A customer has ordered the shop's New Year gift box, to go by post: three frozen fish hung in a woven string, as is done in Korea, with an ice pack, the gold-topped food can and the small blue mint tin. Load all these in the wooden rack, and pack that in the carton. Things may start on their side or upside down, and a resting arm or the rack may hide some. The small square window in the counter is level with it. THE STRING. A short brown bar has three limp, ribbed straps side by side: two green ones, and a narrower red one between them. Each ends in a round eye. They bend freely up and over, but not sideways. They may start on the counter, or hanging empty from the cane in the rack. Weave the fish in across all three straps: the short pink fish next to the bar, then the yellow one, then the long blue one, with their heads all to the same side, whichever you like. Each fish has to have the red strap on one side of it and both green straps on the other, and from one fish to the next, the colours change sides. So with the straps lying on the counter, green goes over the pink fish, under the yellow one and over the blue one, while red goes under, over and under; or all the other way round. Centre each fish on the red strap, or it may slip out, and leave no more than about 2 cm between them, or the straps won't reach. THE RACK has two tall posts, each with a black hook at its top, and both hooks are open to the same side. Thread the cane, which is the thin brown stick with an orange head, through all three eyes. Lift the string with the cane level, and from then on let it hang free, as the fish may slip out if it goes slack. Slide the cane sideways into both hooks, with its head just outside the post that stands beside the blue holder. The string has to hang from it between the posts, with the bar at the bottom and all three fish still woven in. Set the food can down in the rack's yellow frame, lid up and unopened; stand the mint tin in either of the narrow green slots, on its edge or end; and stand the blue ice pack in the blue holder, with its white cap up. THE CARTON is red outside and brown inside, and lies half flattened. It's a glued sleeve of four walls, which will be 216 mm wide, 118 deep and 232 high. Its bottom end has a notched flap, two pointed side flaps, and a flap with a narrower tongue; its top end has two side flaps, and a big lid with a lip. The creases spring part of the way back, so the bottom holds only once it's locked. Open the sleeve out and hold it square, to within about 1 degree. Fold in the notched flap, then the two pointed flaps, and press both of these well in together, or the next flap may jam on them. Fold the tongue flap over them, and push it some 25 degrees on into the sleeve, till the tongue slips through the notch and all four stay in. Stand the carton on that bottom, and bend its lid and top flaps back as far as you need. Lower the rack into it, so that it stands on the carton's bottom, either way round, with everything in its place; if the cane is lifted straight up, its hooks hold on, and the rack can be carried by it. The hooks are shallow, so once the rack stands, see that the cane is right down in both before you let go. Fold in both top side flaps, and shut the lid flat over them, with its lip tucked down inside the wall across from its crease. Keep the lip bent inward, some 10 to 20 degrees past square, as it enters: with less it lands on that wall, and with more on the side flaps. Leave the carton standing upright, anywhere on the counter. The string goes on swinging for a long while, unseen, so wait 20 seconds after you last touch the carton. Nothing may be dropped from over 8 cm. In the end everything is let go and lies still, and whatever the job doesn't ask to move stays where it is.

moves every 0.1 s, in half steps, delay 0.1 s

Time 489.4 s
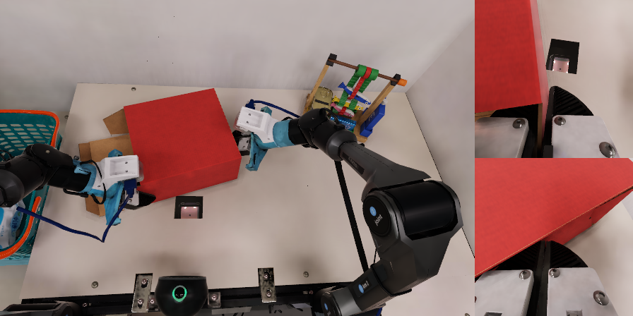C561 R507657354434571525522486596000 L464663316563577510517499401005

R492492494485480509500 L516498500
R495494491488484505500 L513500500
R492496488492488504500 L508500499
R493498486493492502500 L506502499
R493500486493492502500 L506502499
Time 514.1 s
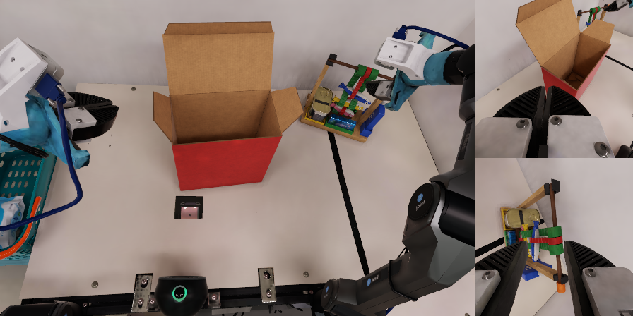C561 R590612380484574565533442574046 L458592325557553562572502431000

R516508518502492491500 L500492503502496494500
R510504510 L500492503502496494500
R508504506 L500492503502496494500
R508502506 L500492503502496494500
R506502505 L500492503502496494500
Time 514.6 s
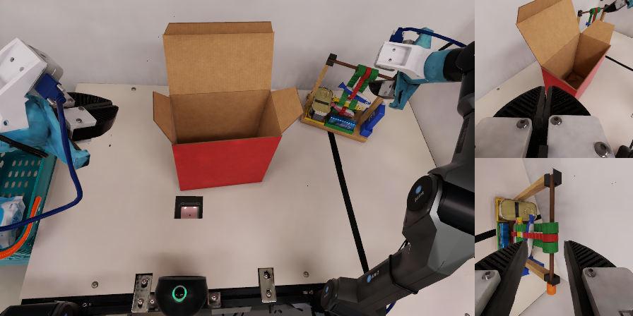C561 R593614383485575565522438576046 L458592325557553562573502431000

R505504507 L499492502502496494500
R505504507 L499492502502496494500
R506504505 L500492503502498494500
R505504507 L500494503
R505504507 L500494503
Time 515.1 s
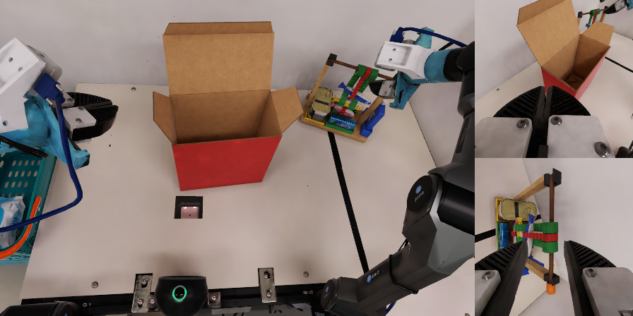C561 R593614383485575565522438576046 L458591325558552563573501432000

R506504505 L500496503
R505504507 L499494502
R505504507 L499494502
R505504507 L499496502
R506504505 L500496503
R505504507 L500494503
R505502507 L499494502
R503500505 L499494502
R505500504 L500494503
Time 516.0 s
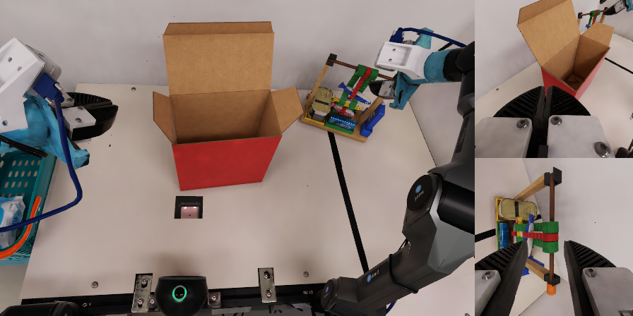C561 R593615384485575565522439576046 L458591325558552563573500432000

R505500504 L502494501
R505500504 L502494501
R502500504 L500494503
R502500504 L499494502
R502500504 L499494502
R502500504 L502494501
R503500503 L502494501
R503502503 L502494501
R503500503 L500494503
L500494503
L500494503
R503508515503502500500 L502494501
R505514528 L502494501
R503522537 L500496500
R500526541 L500496500
R494528539 L500496500
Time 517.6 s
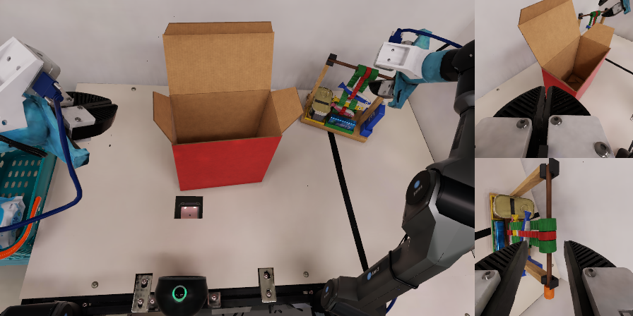C561 R595618387486575565523439575046 L458591325558552563573500432000

R491526536 L500496500
R490524528 L500496500
R489520522500500500500
R493512515
R495508509
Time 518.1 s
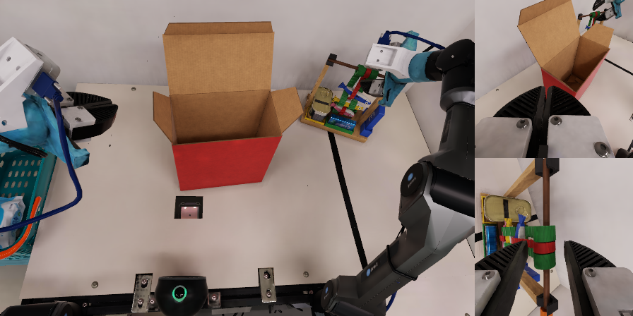C561 R594623392485575565523439576046 L458591325558551563573500432000

R496502505
R496498502
R496498502
R496498505
R495498503
R496498502
R497498503
R495498503
R496498502
R497498503
R496498505
R496498502502502501460
R496498502502502501460
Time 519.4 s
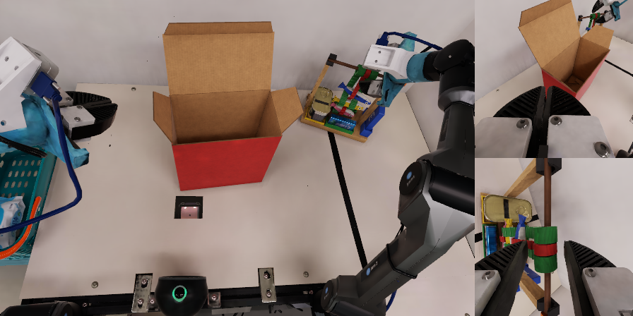C561 R594624393485575564523439576039 L458591325558551563574500432000

R497498503502502501468
R496498505502502501473
R495498503503502500473
R496498502502502501473
R496498502
R496498502
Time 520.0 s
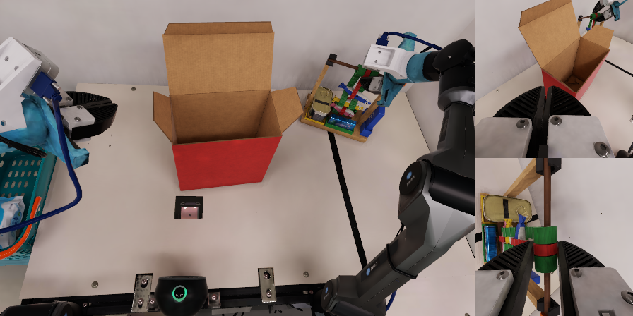C561 R594624393485575565523439576028 L458591325558551563574500432000

R496498502
R496498502
R496498502
R496498502
R496498502
R496498502
R496498502
R496498502
R496498502
R496498502
hold
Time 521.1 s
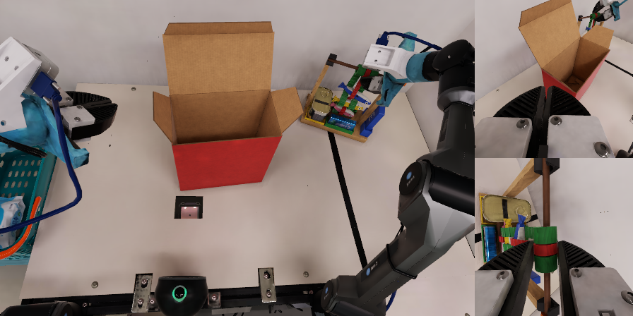C561 R594624393486575565524439576028 L458591325558551563574500432000

R496496499
R495494496497498500490
R494488498
R494480498
R497472500
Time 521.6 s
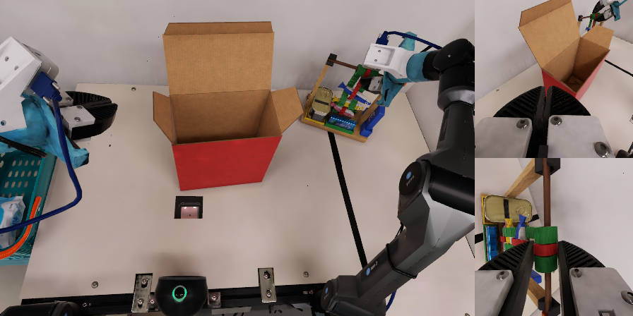C561 R594624393486576564524440576028 L458591325558551563574500432000

R497466503
R499464507504498498490
R501466508507500498490
R501474506507500498490
R501476506506500499490
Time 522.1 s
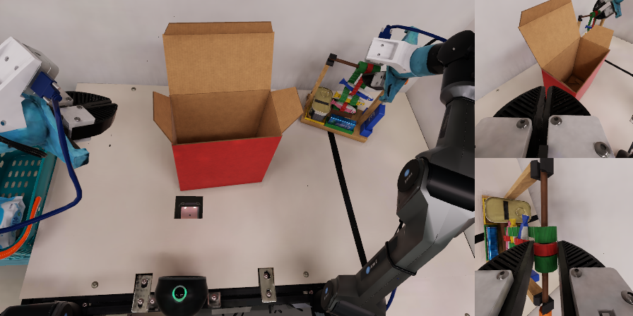C561 R594621393485576563524441577028 L458591325558551563574500432000

R501476506507498498490
R501476506507498498490
R501476506507498498490
R501476506507498498490
R501476506507498498490
R501476506507498498490
R501476506507498498490
R501478506507500498490
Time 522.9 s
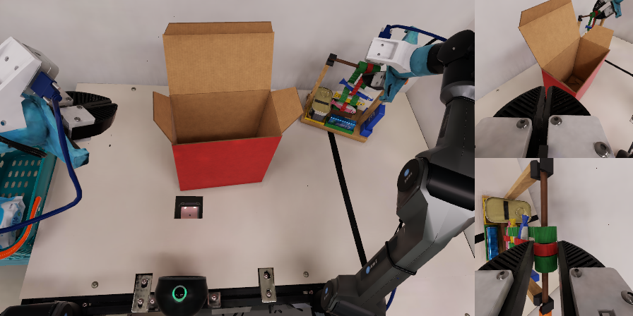C561 R594621393485576563524441577028 L458591325558551563574500432000

R502478504507500498490
R502480504506500499490
R502480504506500499490
R502480504507500498490
R502480504507500498490
R502480504507500498490
